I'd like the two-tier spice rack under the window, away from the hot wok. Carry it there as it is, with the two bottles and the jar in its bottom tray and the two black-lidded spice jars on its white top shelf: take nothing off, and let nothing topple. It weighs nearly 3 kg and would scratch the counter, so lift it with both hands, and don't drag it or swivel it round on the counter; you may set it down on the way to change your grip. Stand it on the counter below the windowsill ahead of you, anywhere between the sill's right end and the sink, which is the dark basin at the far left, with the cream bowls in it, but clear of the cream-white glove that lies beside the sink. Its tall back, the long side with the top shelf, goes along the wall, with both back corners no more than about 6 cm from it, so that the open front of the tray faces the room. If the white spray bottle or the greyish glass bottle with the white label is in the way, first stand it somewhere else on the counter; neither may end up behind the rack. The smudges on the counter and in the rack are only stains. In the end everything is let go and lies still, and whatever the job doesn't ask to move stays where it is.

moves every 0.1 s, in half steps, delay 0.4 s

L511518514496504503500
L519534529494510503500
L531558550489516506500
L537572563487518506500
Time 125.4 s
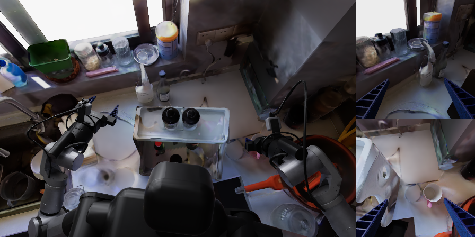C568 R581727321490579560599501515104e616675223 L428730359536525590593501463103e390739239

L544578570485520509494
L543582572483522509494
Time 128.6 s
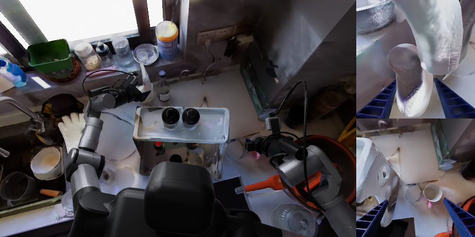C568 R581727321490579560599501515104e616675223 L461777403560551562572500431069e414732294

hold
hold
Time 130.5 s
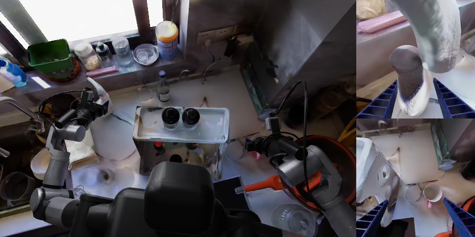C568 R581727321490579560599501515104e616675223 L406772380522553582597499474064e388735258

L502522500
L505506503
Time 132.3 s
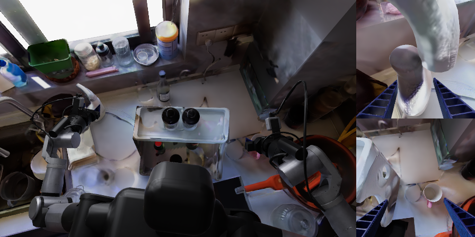C568 R581727321490579560599501515104e616675223 L397777377516551585598500481064e388737253

L493492505
L495492505
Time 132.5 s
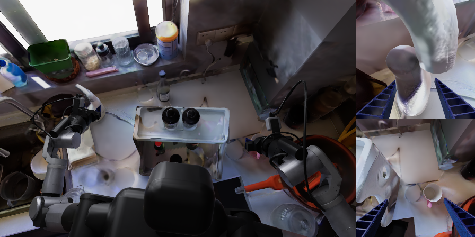C568 R581727321490579560599501515104e616675223 L397778376516552584598499481079e389737252

L496496503
L496478487
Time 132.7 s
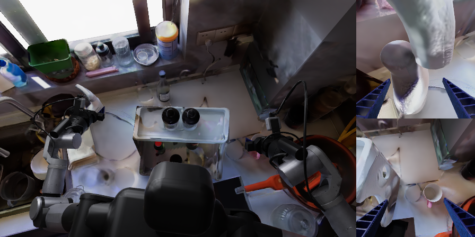C568 R581727321490579560599501515104e616675223 L398778376517552584598499481099e389737252

L493458473
L492432453
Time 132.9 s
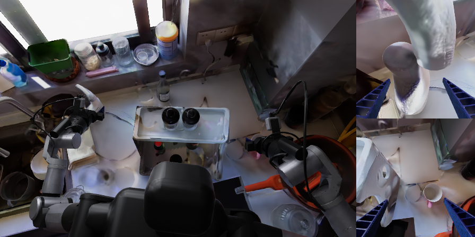C568 R581727321490579560599501515104e616675223 L397778376516552584598499481099e389737252

L494416438
L516404449494502503500
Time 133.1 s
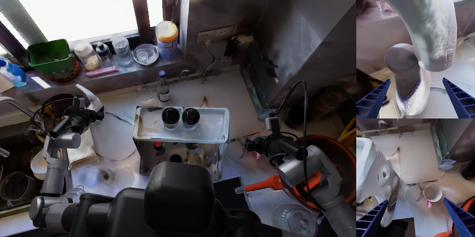C568 R581727321490579560599501515104e616675223 L397777376516551584598499481099e388737252

L538404463489502504500
L569408490485506505493
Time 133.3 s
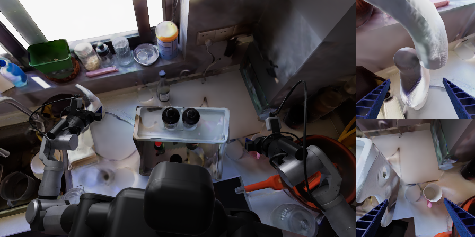C568 R581727321490579560599501515104e616675223 L396772373516551584598499482099e386735248

L587420510481508505493
L599426524481510507491
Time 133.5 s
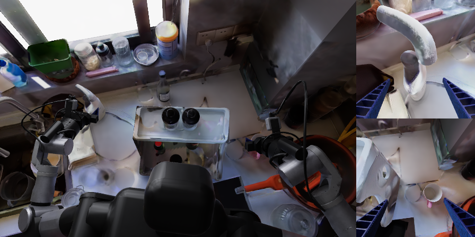C568 R581727321490579560599501515104e616675223 L396763367516552584598499482099e383731244

L601434523481510507495
L604446529483514507493
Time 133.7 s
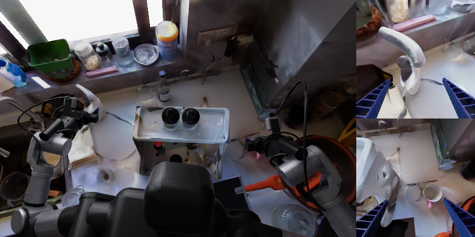C568 R581727321490579560599501515104e616675223 L400754363516557581598499482098e380726246

L603458535485516505500
L606476541489518504495
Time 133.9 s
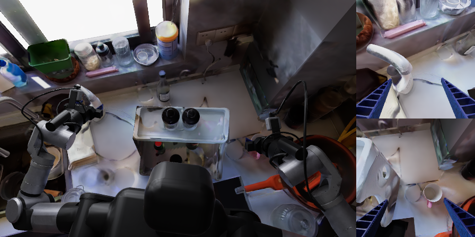C568 R581727321490579560599501515104e616675223 L409746365516563576598499480092e378720256

L607486547494520503500
L610504548496522501500
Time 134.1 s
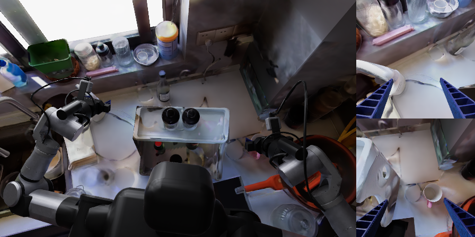C568 R581727321490579560599501515104e616675223 L420739367518569570597500476088e378713268

L606512551498524500500
L606516551498524500500
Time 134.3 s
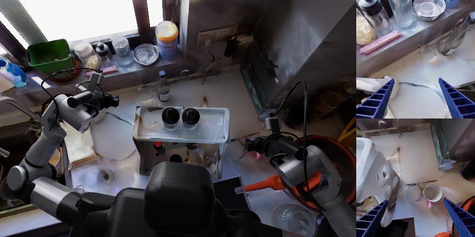C568 R581727321490579560599501515104e616675223 L430736371520572566596500471084e382709279

L606516551498524498500
L601516548498522498494
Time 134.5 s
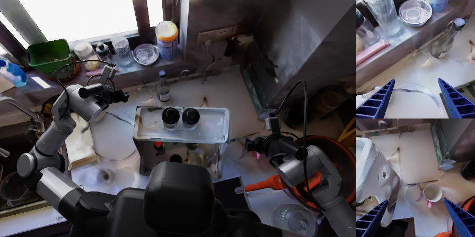C568 R581727321490579560599501515104e616675223 L441735376525574563593500464082e388708288

L595516547500520500494
L571512535500516500495
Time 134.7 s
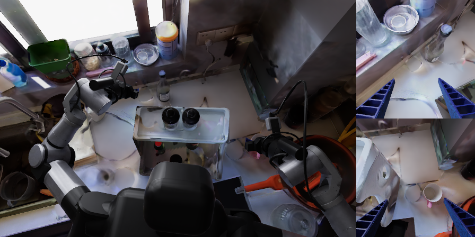C568 R581727321490579560599501515104e616675223 L452736381530574560590500455082e396709295

L548510522498510500500
L522506510
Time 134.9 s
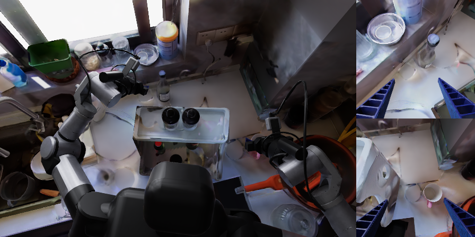C568 R581727321490579560599501515104e616675223 L463737387535574557585500448081e404710301

L511504502
hold
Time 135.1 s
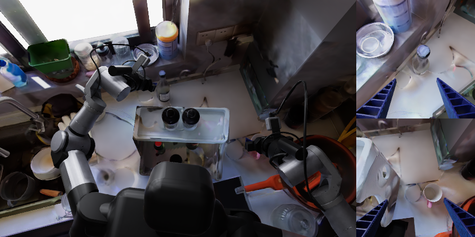C568 R581727321490579560599501515104e616675223 L472738391539574555581500442076e411709305

hold
hold
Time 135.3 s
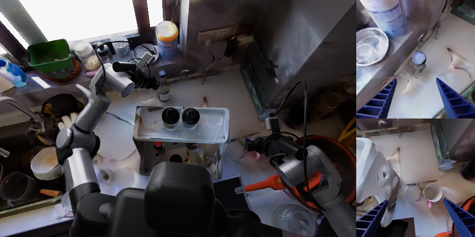C568 R581727321490579560599501515104e616675223 L475739393541574553580500440075e414709307

hold
hold
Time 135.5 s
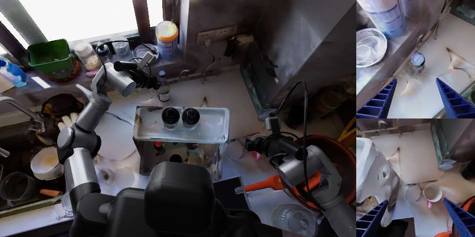C568 R581727321490579560599501515104e616675223 L476739393541574553580499440075e415709307

L512518512
L522536525
L530554531
L531558537
L526550532
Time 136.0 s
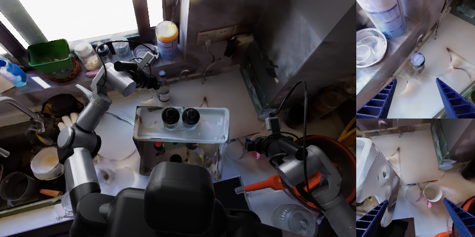C568 R581727321490579560599501515104e616675223 L476740394541574553580500439075e416709308

L519540525
L509520515
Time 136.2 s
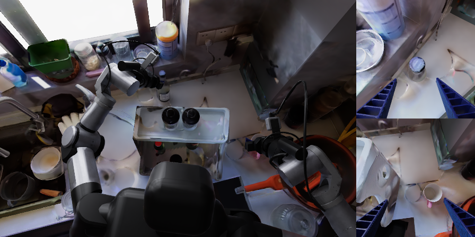C568 R581727321490579560599501515104e616675223 L479744397541574553579500439075e419710308

L501508504
L498498500
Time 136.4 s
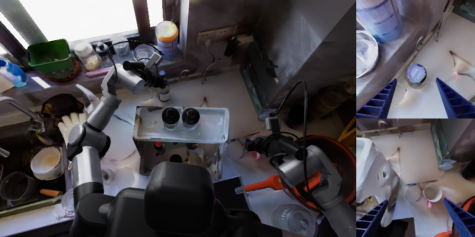C568 R581727321490579560599501515104e616675223 L482750400541574553579500439075e424711309

hold
hold
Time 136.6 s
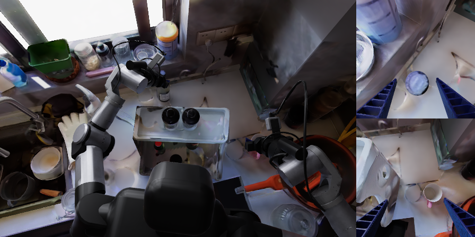C568 R581727321490579560599501515104e616675223 L484753403541574553579500439075e427711310

L500500500500500500460
L498500500500500500460
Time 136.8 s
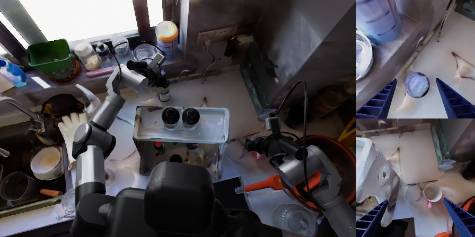C568 R581727321490579560599501515104e616675223 L484754403541574553579500439075e428711310

L498500500500500500460
L500500500500500500460
L500500500500500500469
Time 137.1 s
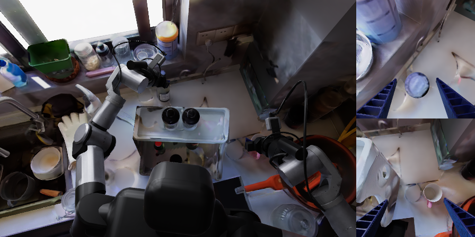C568 R581727321490579560599501515104e616675223 L484754403541574553579500439068e428711310

L500500500500500500469
L500500500500500500469
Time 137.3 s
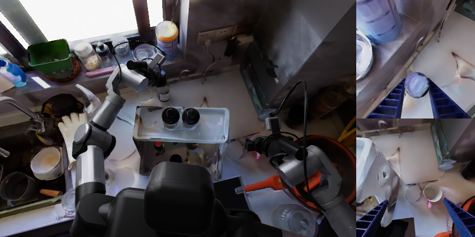C568 R581727321490579560599501515104e616675223 L484754403541574553579500439036e428711310

hold
hold
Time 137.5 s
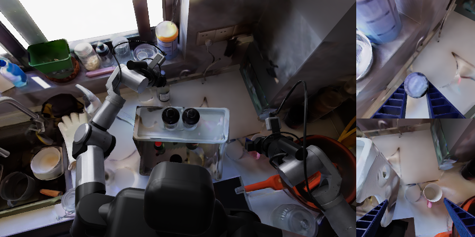C568 R581727321490579560599501515104e616675223 L484754403541574553579500439031e428711310

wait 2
L496478499
L491458497
L465452488
L443454477
L413480468
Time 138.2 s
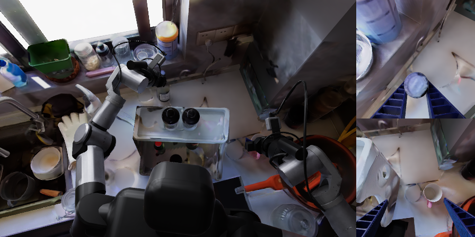C568 R581727321490579560599501515104e616675223 L484753403541575553579500439031e427711310

L406490463
L404492460
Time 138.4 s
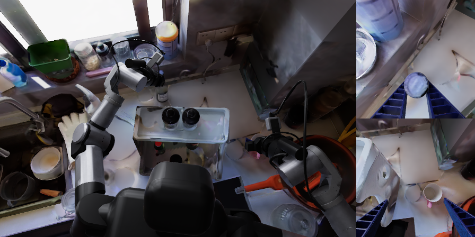C568 R581727321490579560599501515104e616675223 L482750402540575552580499439031e425710310

L404492460
L405492455
